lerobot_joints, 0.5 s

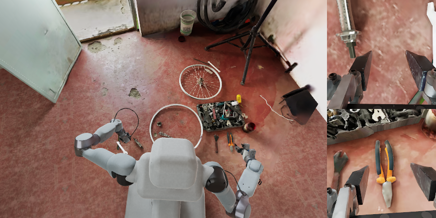R joints -96 58 66 77 18 -17 -40, 292 -618 153, 68 0 -73, 0 -100 0, 58. L joints 16 -29 66 -74 24 -30 43, 277 381 57, -22 -17 -96, -66 75 1, 45. Camera -21 31 1557, 40 2 -92, 6 -100 0
{"right_j1.pos": -95.7, "right_j2.pos": 57.6, "right_j3.pos": 66.0, "right_j4.pos": 76.8, "right_j5.pos": 18.0, "right_j6.pos": -16.5, "right_j7.pos": -40.0, "right_grip.pos": 57, "left_j1.pos": 16.4, "left_j2.pos": -28.8, "left_j3.pos": 66.0, "left_j4.pos": -74.2, "left_j5.pos": 23.7, "left_j6.pos": -30.2, "left_j7.pos": 43.5, "left_grip.pos": 44}

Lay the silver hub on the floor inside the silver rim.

{"right_j1.pos": -95.7, "right_j2.pos": 57.6, "right_j3.pos": 66.0, "right_j4.pos": 76.8, "right_j5.pos": 18.0, "right_j6.pos": -16.5, "right_j7.pos": -40.0, "right_grip.pos": 57, "left_j1.pos": 15.3, "left_j2.pos": -27.1, "left_j3.pos": 65.2, "left_j4.pos": -82.1, "left_j5.pos": 20.2, "left_j6.pos": -24.0, "left_j7.pos": 47.2, "left_grip.pos": 43}
